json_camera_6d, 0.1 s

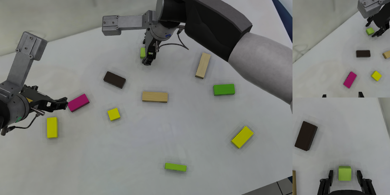R 0 -132 1029, -22 25 94, 5 -96 26, 51. L -233 -6 867, 19 -16 97, 91 39 -11, 70. Camera 980, 0 -27 -96
{"right": {"position": [0.000, -0.132, 1.029], "rotation": [-0.973, -0.109, -0.203, 0.053, -0.963, 0.263], "gripper": 0.051}, "left": {"position": [-0.233, -0.006, 0.867], "rotation": [0.361, -0.906, -0.220, 0.913, 0.391, -0.115], "gripper": 0.070}}

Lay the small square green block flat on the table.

{"right": {"position": [-0.002, -0.130, 1.035], "rotation": [-0.973, -0.111, -0.204, 0.054, -0.963, 0.264], "gripper": 0.050}, "left": {"position": [-0.233, -0.006, 0.867], "rotation": [0.360, -0.907, -0.220, 0.913, 0.391, -0.114], "gripper": 0.070}}
